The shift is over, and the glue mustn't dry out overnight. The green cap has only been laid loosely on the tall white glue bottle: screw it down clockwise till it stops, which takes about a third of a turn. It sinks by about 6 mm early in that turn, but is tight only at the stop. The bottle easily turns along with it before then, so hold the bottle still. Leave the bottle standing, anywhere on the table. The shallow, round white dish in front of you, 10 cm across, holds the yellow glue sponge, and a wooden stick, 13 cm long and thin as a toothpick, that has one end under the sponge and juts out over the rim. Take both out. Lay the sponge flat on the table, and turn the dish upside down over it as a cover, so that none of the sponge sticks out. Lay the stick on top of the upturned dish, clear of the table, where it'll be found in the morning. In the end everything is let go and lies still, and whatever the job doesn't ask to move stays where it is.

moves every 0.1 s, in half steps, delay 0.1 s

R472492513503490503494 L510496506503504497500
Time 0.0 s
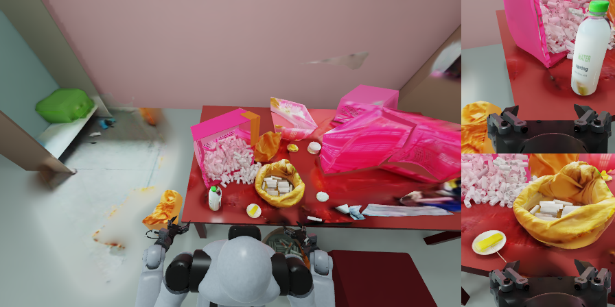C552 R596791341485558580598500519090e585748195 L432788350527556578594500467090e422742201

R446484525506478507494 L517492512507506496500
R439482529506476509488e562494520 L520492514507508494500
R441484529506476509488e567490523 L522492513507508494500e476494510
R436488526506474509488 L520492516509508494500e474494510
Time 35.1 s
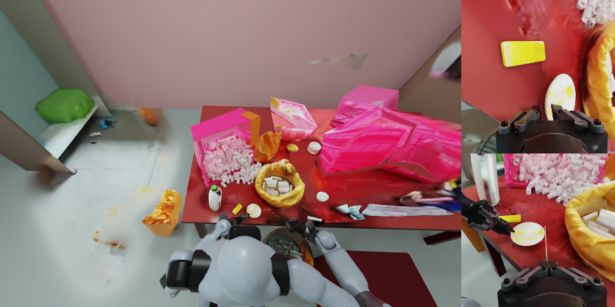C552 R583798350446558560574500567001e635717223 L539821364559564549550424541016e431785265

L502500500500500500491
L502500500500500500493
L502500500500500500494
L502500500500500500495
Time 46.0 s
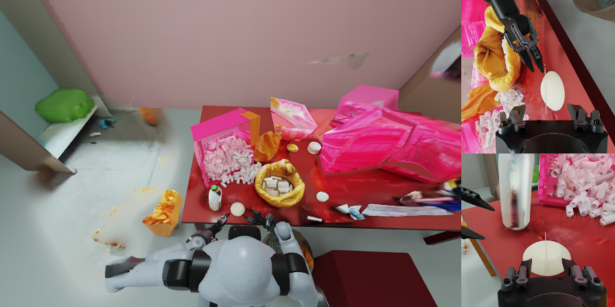C552 R529811366432546557564500577062e600774236 L502803355557547567469588464069e379742270

R535434473500500500508
R537432473e507480468
R521460483e497490480
R507484496
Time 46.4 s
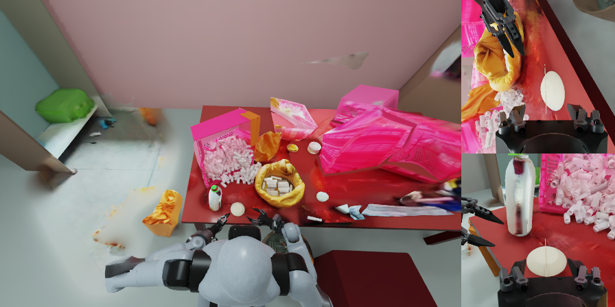C552 R535800362432546557564500577070e603771231 L502803355557547567469588464069e379742270

hold
hold
hold
hold
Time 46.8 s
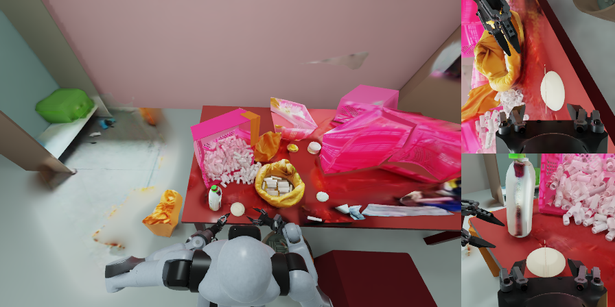C552 R536799361432546557564500577070e602770230 L502803355557547567469588464069e379742270

hold
hold
hold
hold
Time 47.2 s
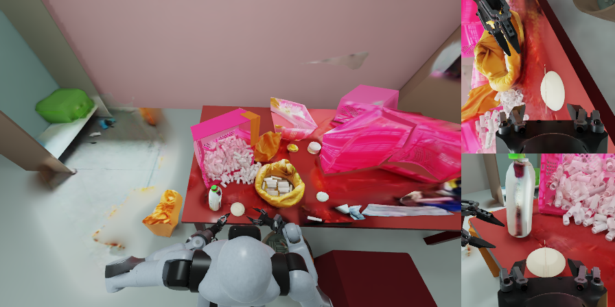C552 R536799361432546557564500577070e602770230 L502803355557547567469588464069e379742270

hold
hold
hold
hold
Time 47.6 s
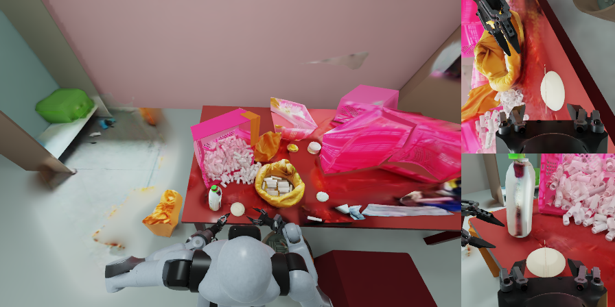C552 R536799361432546557564500577070e602770230 L502803355557547567469588464069e379742270

hold
hold
hold
hold
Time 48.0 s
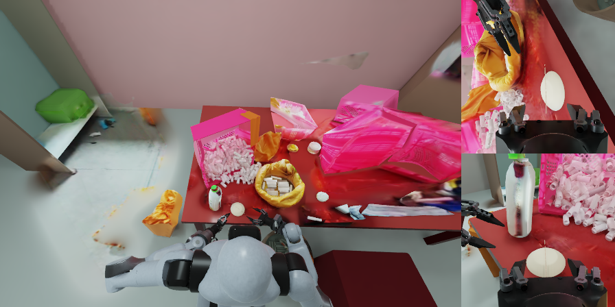C552 R536799361432546557564500577070e602770230 L502803355557547567469588464069e379742270

done
